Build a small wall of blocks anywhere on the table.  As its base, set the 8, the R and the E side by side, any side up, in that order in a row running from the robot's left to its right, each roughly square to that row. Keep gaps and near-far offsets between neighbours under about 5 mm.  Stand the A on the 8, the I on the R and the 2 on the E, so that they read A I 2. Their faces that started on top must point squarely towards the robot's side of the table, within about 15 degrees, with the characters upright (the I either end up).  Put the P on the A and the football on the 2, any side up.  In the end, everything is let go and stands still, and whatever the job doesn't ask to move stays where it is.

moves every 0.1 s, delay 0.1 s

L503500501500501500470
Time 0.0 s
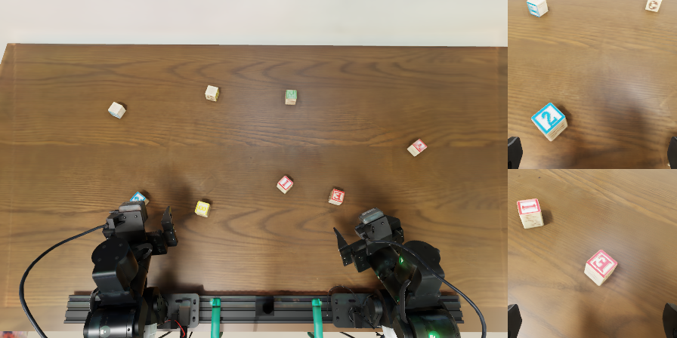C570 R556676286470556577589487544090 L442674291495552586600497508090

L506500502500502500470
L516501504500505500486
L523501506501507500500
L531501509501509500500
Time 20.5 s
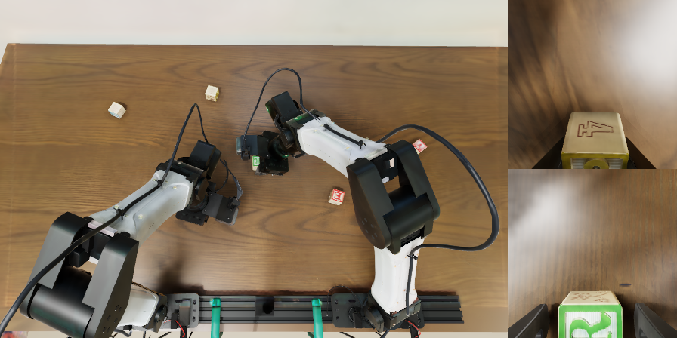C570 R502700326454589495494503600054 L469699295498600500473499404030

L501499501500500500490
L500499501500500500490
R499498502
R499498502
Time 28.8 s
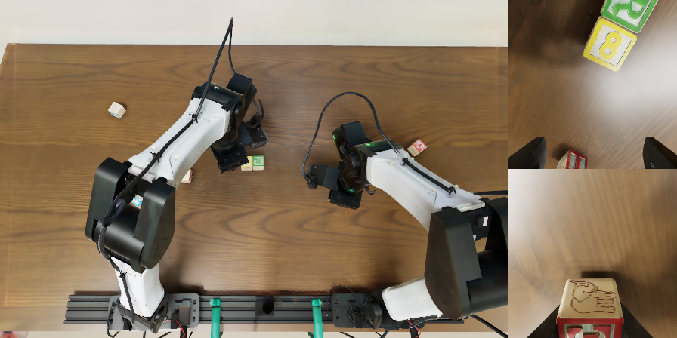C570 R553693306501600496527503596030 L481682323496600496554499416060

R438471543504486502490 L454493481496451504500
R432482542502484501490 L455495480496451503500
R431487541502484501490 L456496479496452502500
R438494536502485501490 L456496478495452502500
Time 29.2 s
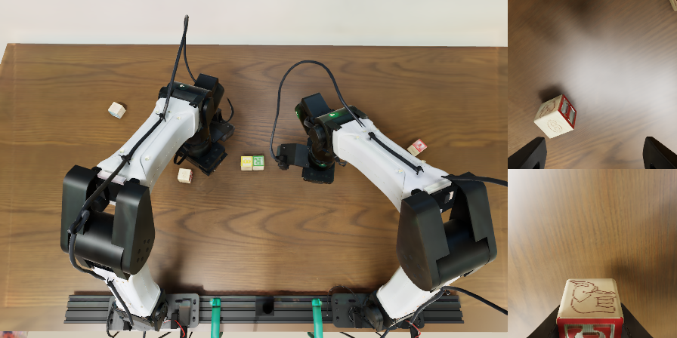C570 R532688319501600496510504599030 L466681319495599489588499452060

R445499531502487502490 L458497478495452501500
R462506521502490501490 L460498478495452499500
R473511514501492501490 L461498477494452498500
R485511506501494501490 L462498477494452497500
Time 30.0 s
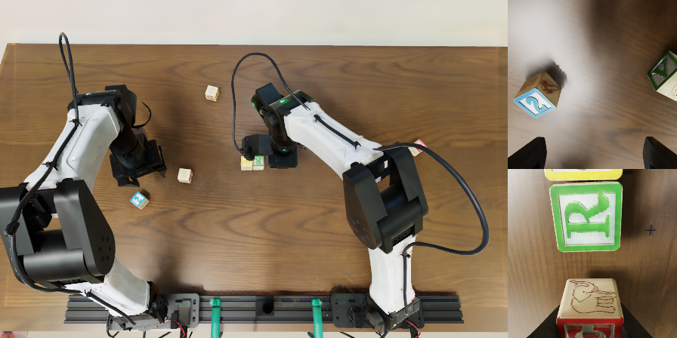C570 R518695327502600497499503600030 L435682308512597481588499548060

R496501498500497500490 L474510478493461494500
R496501498500497500490 L482513482495470495500
R496501498500497500490 L488516487496476495500
R497501498 L497519490497486496500
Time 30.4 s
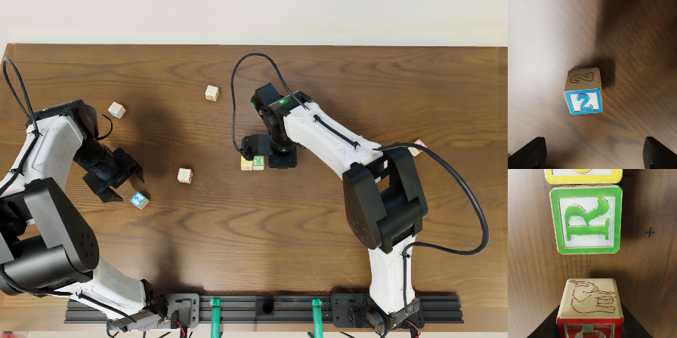C570 R517695326502600497498503600030 L426684304522596482566499575060

R498501499 L501521492497492497500
L504517491496496497500
L504512491496497497500
L504508492497498497500
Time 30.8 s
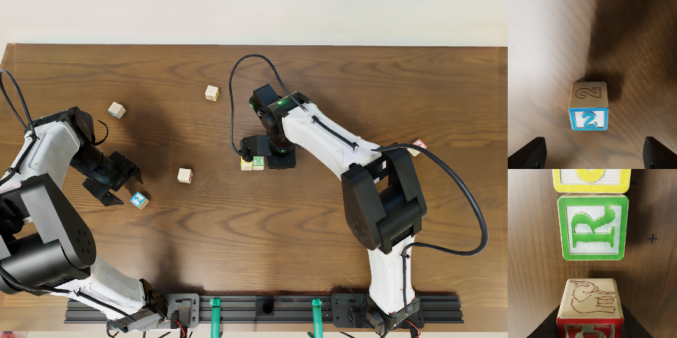C570 R517695326502600497496503600030 L426687303523596483562499578060

L503507492498498497500
L503507492498498498500
L503507492498498498500
L502505494498498498500
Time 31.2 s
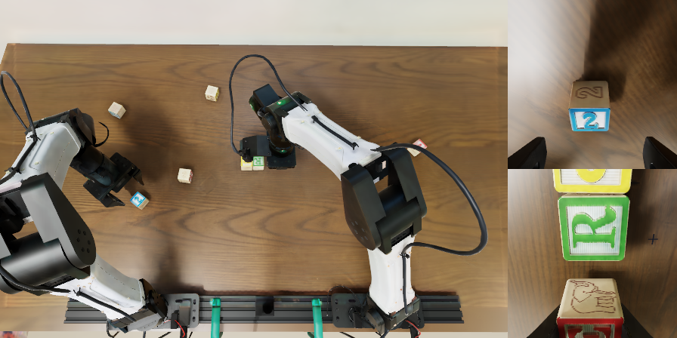C570 R517695326502600497496503600030 L426688302525595482561499579060

L501503497
L500502499
hold
hold
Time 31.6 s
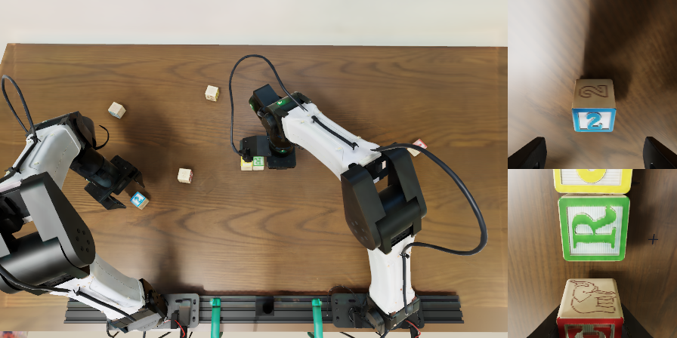C570 R517695326502600497496503600030 L427689301526595482560499580060

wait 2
R498502500 L501505499497501497500
R495504500 L502509498494501493500
R493506500 L501515500495501493500
R491507501 L500515504498501495500
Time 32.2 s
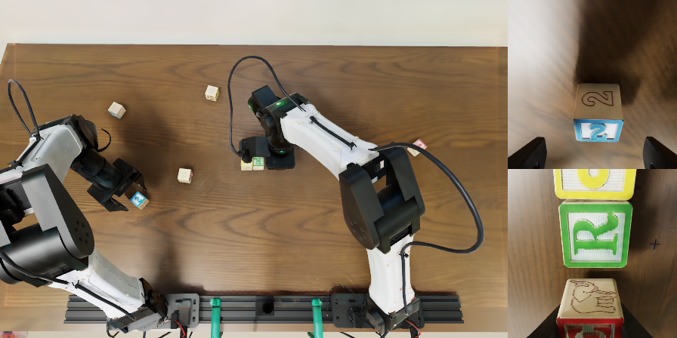C570 R516697325502600496495504600030 L427694299531592475559502581060

R491506502 L499512507501502497500
R491504504500502501490 L498512508503502498500
R493500505501503501490 L498509506503502499500
R493497507501503502490 L499505504
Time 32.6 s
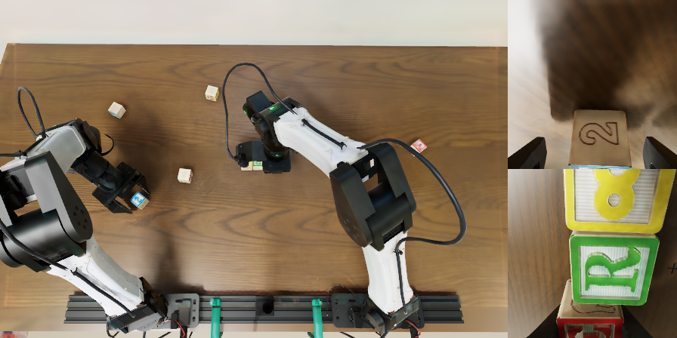C570 R514700324503600495494505600030 L427699300533591476559500581060

R493497506501502502490 L500502501
R494497506501502502490
R494497506501502502490
R494497506
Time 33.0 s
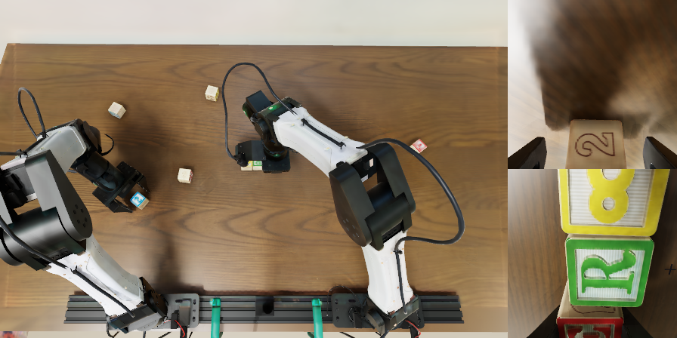C570 R514700325503600495495505600030 L427699301533591476559500581060

R494497506501502502490
R496497504
R497497502
R497497502
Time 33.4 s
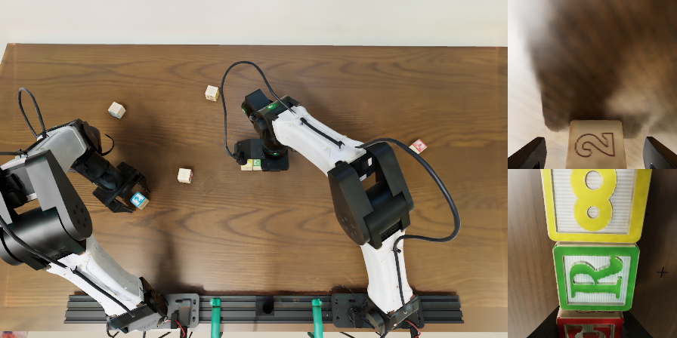C570 R514700326503600495496505600030 L427699301534591476560499580060

R497497502
R498497501
R499498500
hold
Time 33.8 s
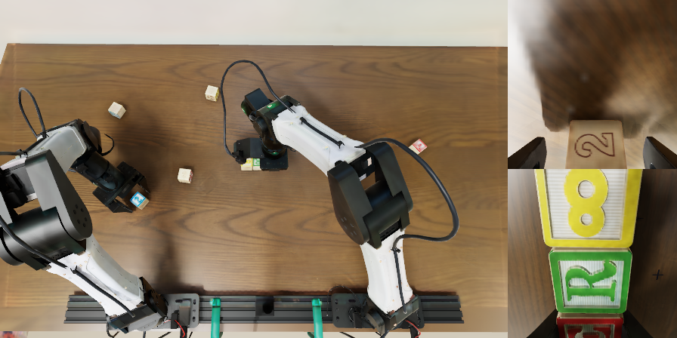C570 R513699326502600495496505600030 L427699301534591476560499580060

hold
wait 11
R500499500501500500526 L500500500499500500460
R500499500501500500526 L500500500499500500460
R501499500500500500515 L500500501500500500479
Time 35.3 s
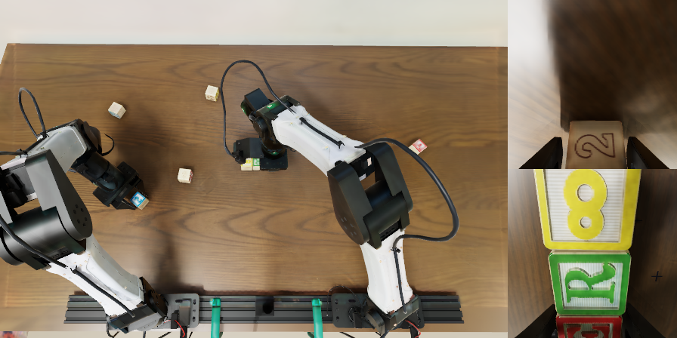C570 R512699326501600496496504600054 L427699301534591476560499580030

R502499499 L500500502500500501490
R502499499 L500500502500500501490
R502499499 L500500501500500500490
R502499499
R502499499
R502499499
R502499499
hold
R501486501502500500500 L497488509504500502490
R499473503503500501500 L494477516507501504490
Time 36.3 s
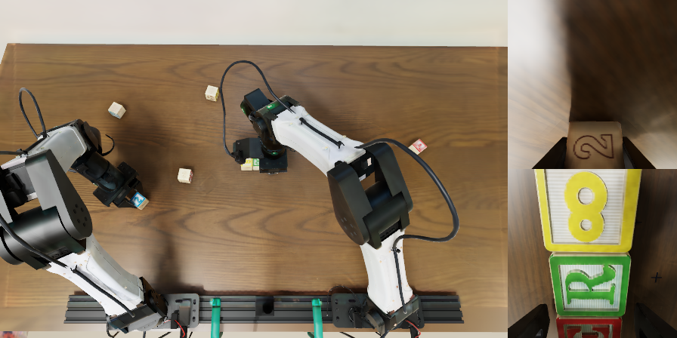C570 R512699326501600496496504600054 L427699301534591476560499580030

R505467505503505501500 L507472512509504507490
R510466509504510502500 L522469503510507511490
R525469514504522502500 L542467501515512517490
R540472516503532501500 L552470502519514522490
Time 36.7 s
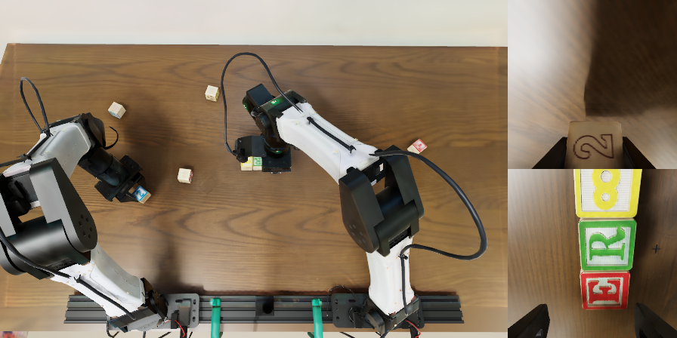C570 R515690325501600496502504600054 L434692304525595483567496574030

R554477517502541500506 L553474503521514523490
R559483513500546500506 L549477502522512523490
R561489508499547499500 L545481501523510522490
R561492507498548499500 L542482502524509521490
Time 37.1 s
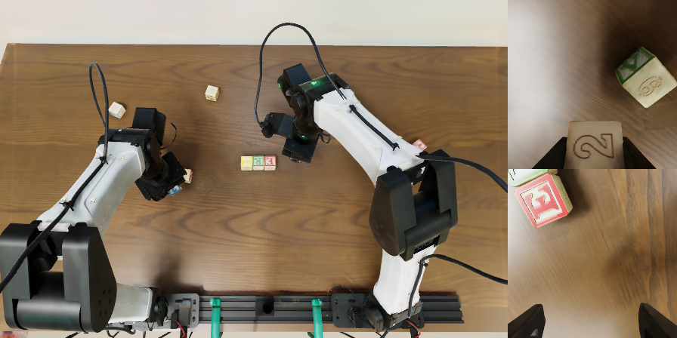C570 R533682330499600498545502589060 L456685307503600506583494556030

R561493507498548499500 L542482504527509520490
R561493507498548499500 L542482506529509520490
R561499506497548499500 L545485507532511520490
R560504506496548499500 L546489509534512521490
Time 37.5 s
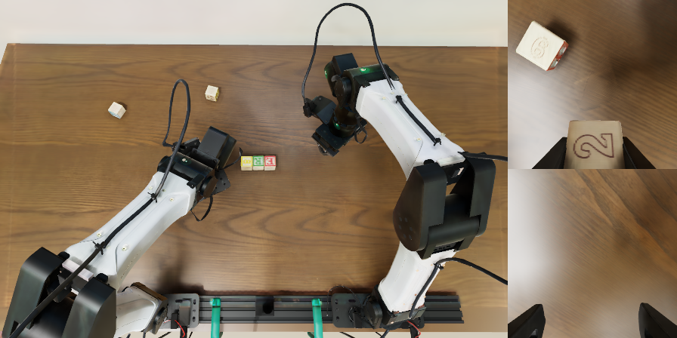C570 R554680332498600496582504557060 L478681310492593535593494536030

R560503508496548499500 L547488510538512519490
R559501510497548499500 L546489512540512518490
R558501515499548500500 L540489511538511516490
R558505515498548500500 L533490510536510515490
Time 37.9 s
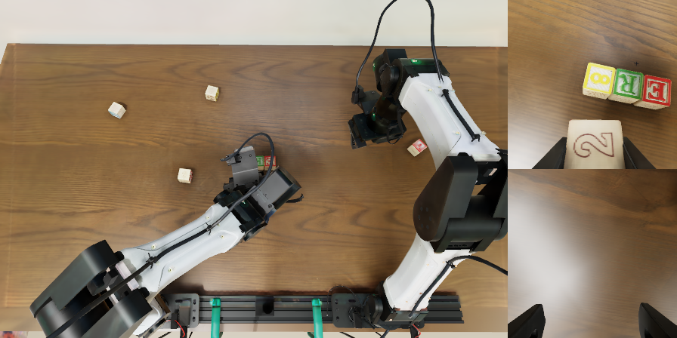C570 R574677334497600495599503511060 L502679314496570571598490515030

R558509514497548501500 L522493507529508515490
R559510514497548501500 L513497504524506516490
R559513514497548502500 L503502502517503515490
R559514514498548502500 L498506500512502514490
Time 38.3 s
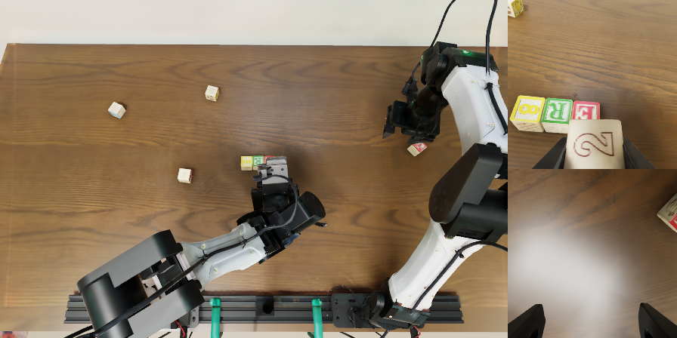C570 R594677337494600495593503463060 L514678317502547588600491503030

R554518513498544502500 L492510498507500511490
R548521511498540502500 L491512497504499509490
R535527509498531502500 L490508497502499507490
R526532508498524502500 L492502497502499506490
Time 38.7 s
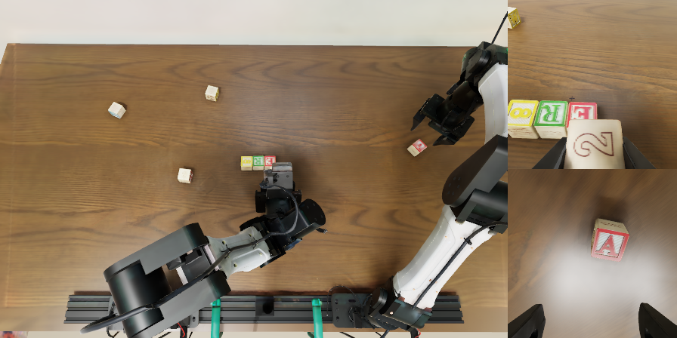C570 R610680339492600497570504428060 L514683317500543590600497501030

R514532506498515501500 L493497498502499505490
R509530507499509501500 L493496498502499504490
R505523503498505501500 L494497498502499504490
R503522498496503502500 L494497498502499504490
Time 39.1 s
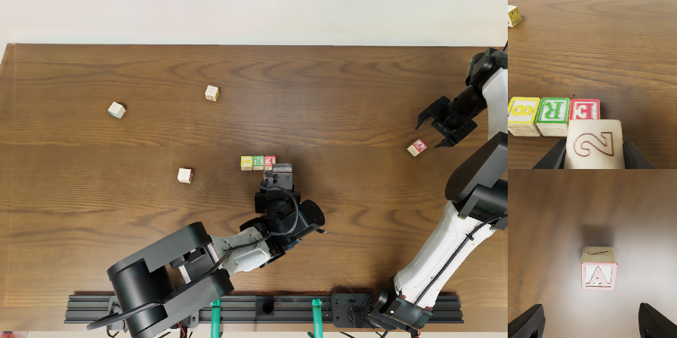C570 R613684341492600500561505421060 L514683317500543590600498501030

R503522497496502502500 L494497498502499503490
R503522497496502502500 L496497499
R503521497495502502500 L498496499
R503521496495502501500 L500496500
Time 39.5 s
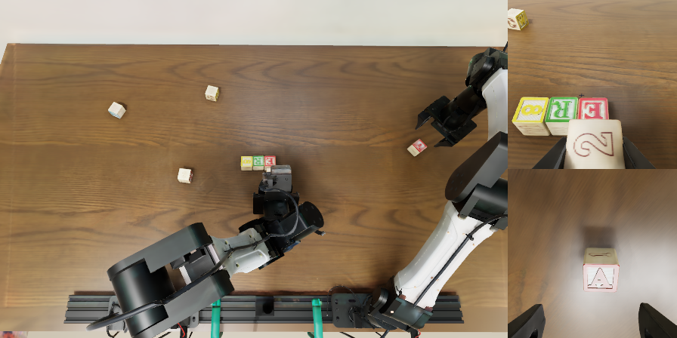C570 R613686341491600499561505421060 L512683316497542591600502502030

R503517498497502501500 L500496500
R503507499 L500497500
R502502499 L501497501
L501496501
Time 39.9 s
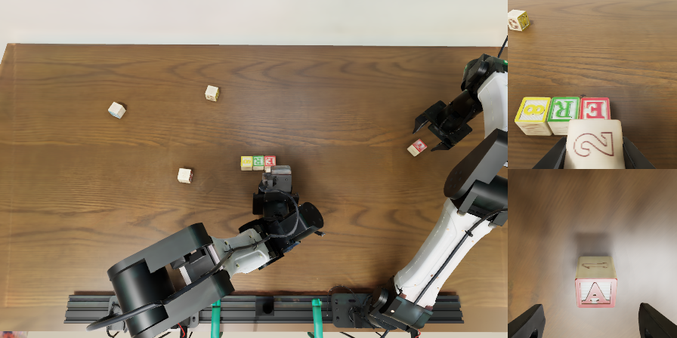C570 R613689341490599497560503420060 L512683316497542591600502502030

L501497501
L501497501
hold
hold
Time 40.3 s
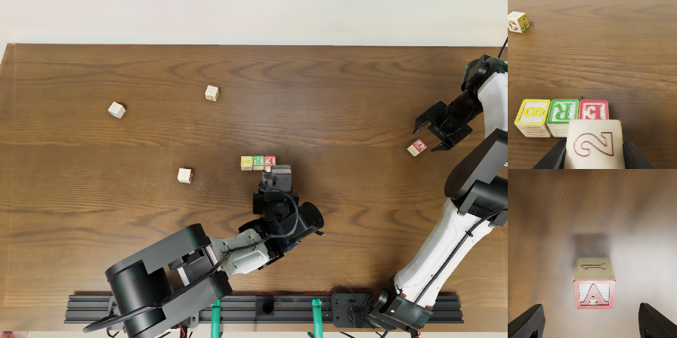C570 R613690340490599497559503420060 L512682316498541591600501502030

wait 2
R501499503499499503500 L505495510501500498490
R502498507497498506500 L510490520502500496490
R503503508498497507500 L510492527502501497490
R504508510500497506500 L508497533
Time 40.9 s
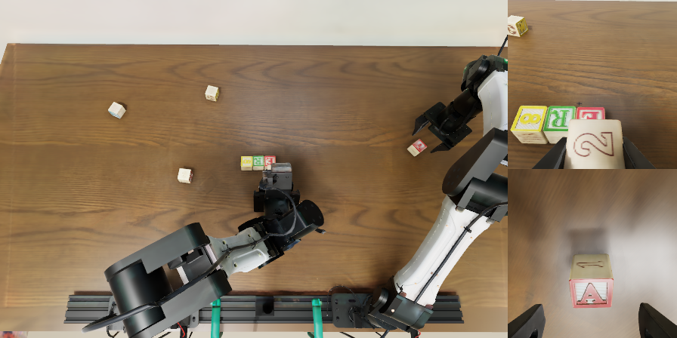C570 R613692340485599492559502419060 L513679320499539592600497503030

R500513502499497505500 L506508531
R497518499498497505500 L505516528497502502490
R497515499499497503500 L504521520497502503490
R498514499499497502500 L503523514497502503490
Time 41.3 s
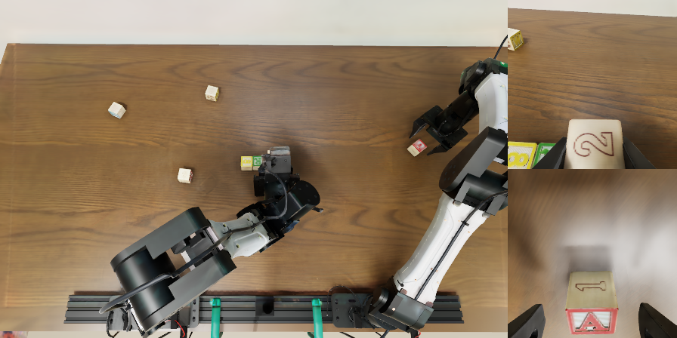C570 R613697340481597488559502419060 L513680328498538593600496504030

R499511499500497502500 L501524506496502503490
R499508499 L500522503496502503490
R499505499 L500516502497501502490
R499503499 L499515502497501502490
